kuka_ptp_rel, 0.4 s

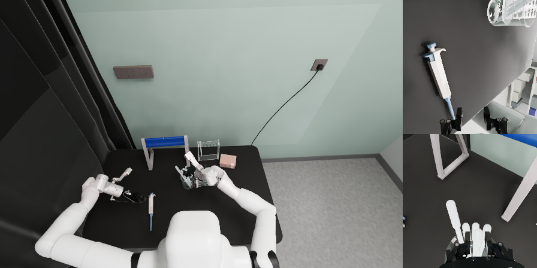R joints 57 23 -65 -89 72 45 -18, 545 68 154, 54 57 -62, 69 -72 -6, 23. L joints -110 73 132 -81 -98 68 -45, 358 325 142, -5 -70 -71, -2 -71 71, 35. Camera -87 -31 1228, 66 0 -75, -2 -100 -1

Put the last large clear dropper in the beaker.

R: PTP_REL {A1 0.29, A2 1.17, A3 1.18, A4 -2.72, A5 0.64, A6 0.53, A7 -1.23}
R: GRIP(23.9)
L: GRIP(35.9)
